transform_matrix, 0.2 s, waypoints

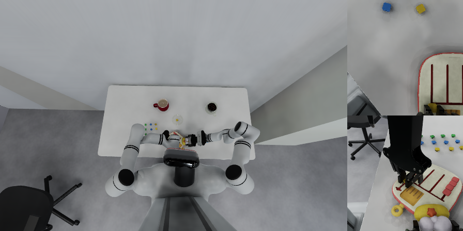R 235 -86 26, 3 70 -71, 100 -4 0, 52. L 193 12 31, 0 -3 -100, 73 -68 2, 12. Camera 46 22 1264, 30 -1 -95, -3 -100 0
right matrix: 0.028 0.999 0.025 0.235 0.710 -0.038 0.703 -0.086 0.704 -0.002 -0.710 0.026; gripper: 0.052
left matrix: 0.679 0.734 -0.003 0.193 0.734 -0.678 -0.032 0.012 -0.025 0.020 -0.999 0.031; gripper: 0.012

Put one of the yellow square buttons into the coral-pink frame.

right matrix: 0.028 0.999 0.026 0.235 0.710 -0.038 0.703 -0.087 0.703 -0.001 -0.711 0.026; gripper: 0.046
left matrix: 0.680 0.733 -0.001 0.197 0.733 -0.680 -0.031 0.017 -0.023 0.020 -1.000 0.031; gripper: 0.000
